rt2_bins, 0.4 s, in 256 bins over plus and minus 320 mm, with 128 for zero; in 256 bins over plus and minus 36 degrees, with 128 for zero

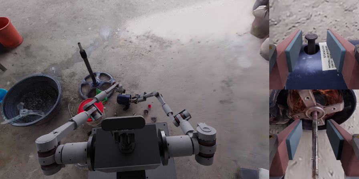R 603 -31 66, 20 66 -73, 97 -24 6, 35. L 692 75 88, 25 -16 -96, -25 -96 9, 34. Camera -132 -42 1502, 51 -1 -86, -6 -100 -2

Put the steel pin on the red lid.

0 128 127 128 128 128 128 137 128 127 131 128 128 128 138
